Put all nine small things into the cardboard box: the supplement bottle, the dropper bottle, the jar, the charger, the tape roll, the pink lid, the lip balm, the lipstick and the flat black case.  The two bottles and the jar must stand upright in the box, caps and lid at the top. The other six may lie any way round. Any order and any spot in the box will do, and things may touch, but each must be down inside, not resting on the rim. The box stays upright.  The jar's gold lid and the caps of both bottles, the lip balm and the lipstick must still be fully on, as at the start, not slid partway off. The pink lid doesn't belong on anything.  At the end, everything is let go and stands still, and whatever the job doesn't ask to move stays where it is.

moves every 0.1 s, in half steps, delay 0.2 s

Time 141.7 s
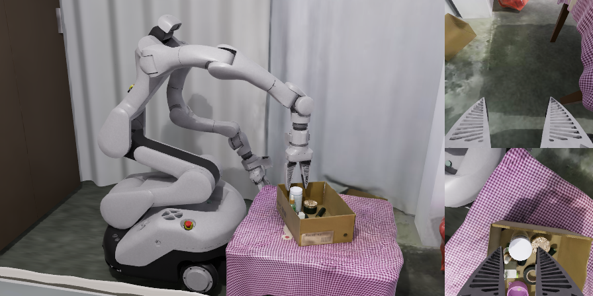C521 R581702658500600499595500530065e505582637 L570767765549586489476502403119e457663803 E500536

hold
hold
hold
hold
R508466490e501476504
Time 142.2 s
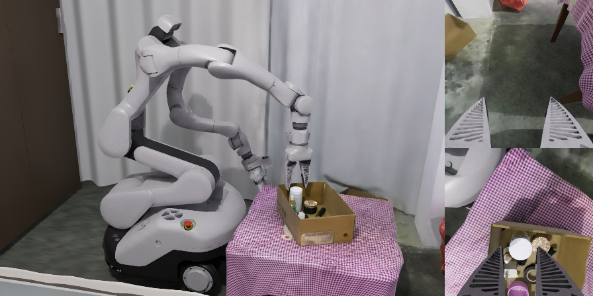C521 R581701658500600499596500530065e505582636 L570767765549586489476502403119e457663803 E500536

R523398468e502436510
R538370462500496498500e501424514
R537416481499496494500e503456512
R518472498
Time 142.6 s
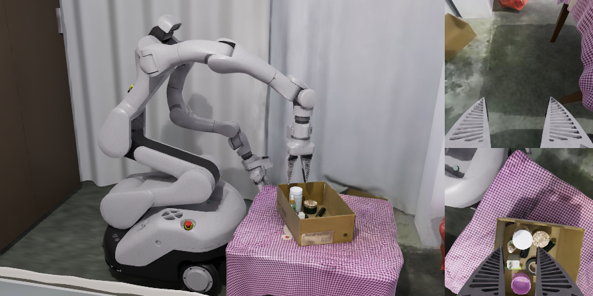C521 R582690653498600500596502528065e505576637 L570767765549586489476502403119e457663803 E500536

R502498501
hold
hold
hold
